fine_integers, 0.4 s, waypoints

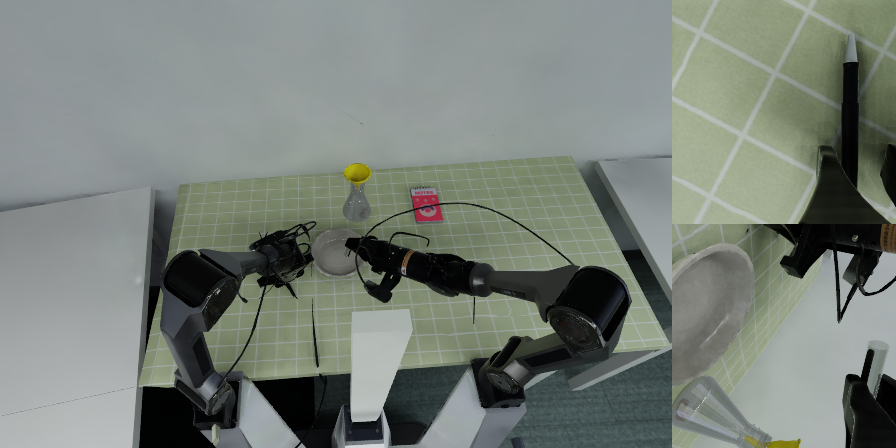R 268 -11 179, 58 73 -36, -8 49 87, 9. L 291 162 15, 30 17 -94, 45 -89 -1, 28. Camera -187 35 930, 57 -1 -82, -6 -100 -3
26754,-1126,17867,3263,21782,13110,919,29113,16187,1493,-29238,-6987,-5107,2809

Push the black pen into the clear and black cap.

26970,-1104,19434,3293,21319,13539,278,29057,16321,919,-29293,-6897,-5133,2149
